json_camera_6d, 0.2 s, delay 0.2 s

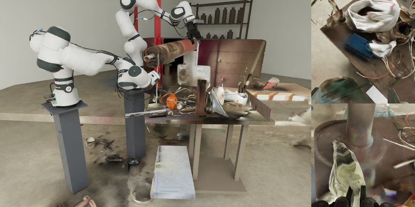R 11 -61 1384, 35 31 88, 92 3 -38, 13. L 333 -478 1638, 31 95 -2, -73 22 -65, 89. Camera 505, 0 -94 -35
{"right": {"position": [0.011, -0.061, 1.384], "rotation": [0.147, -0.950, 0.275, 0.924, 0.032, -0.381], "gripper": 0.013}, "left": {"position": [0.333, -0.478, 1.638], "rotation": [0.610, -0.214, -0.763, -0.729, 0.225, -0.647], "gripper": 0.089}}

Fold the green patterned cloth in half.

{"right": {"position": [0.010, -0.063, 1.383], "rotation": [0.150, -0.952, 0.268, 0.922, 0.037, -0.386], "gripper": 0.012}, "left": {"position": [0.333, -0.478, 1.638], "rotation": [0.610, -0.214, -0.763, -0.729, 0.225, -0.647], "gripper": 0.089}}
